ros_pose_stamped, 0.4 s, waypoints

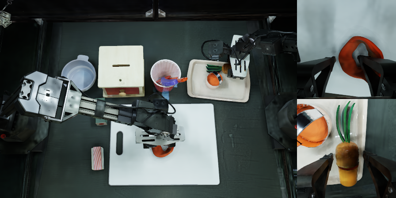R 201 -267 25, 1 13 -99, 99 -12 0, 52. L -71 6 22, -1 10 -100, 5 -99 -10, 43. Camera -238 29 991, 32 0 -95, -1 -100 0
right_pose: {position: {x: 0.2010, y: -0.2672, z: 0.0249}, orientation: {x: -0.746, y: -0.663, z: -0.048, w: 0.045}}
right_gripper: {position: 0.0523}
left_pose: {position: {x: -0.0709, y: 0.0056, z: 0.0222}, orientation: {x: -0.998, y: -0.026, z: 0.004, w: 0.049}}
left_gripper: {position: 0.0425}

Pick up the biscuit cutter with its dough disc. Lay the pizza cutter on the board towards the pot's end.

right_pose: {position: {x: 0.1976, y: -0.2695, z: 0.0636}, orientation: {x: -0.774, y: -0.619, z: -0.105, w: 0.076}}
right_gripper: {position: 0.0530}
left_pose: {position: {x: -0.0693, y: 0.0070, z: 0.0649}, orientation: {x: -0.999, y: 0.026, z: 0.033, w: 0.001}}
left_gripper: {position: 0.0434}
